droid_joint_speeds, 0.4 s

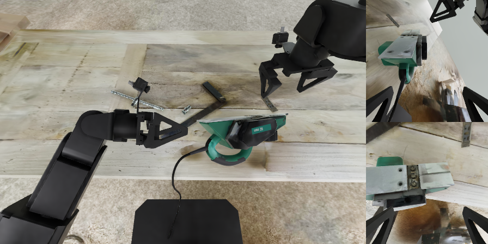R joints -82 49 94 -113 -90 -53 84, 494 -234 225, -10 -2 -99, 19 -98 0, 99. L joints 1 -22 -17 117 86 -4 -68, 395 37 208, 6 -97 -24, -54 -24 81, 99. Torso joints 40. Base. Camera 217 24 547, 50 0 -87, 0 -100 0

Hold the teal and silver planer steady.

[0.00, 0.00, 0.00, 0.00, 0.00, 0.00, 0.00, 0.01, 0.00, 0.00, 0.00, 0.00, 0.00, 0.00, 0.00, 0.01, 0.000, 0.048, 0.010, 0.000]
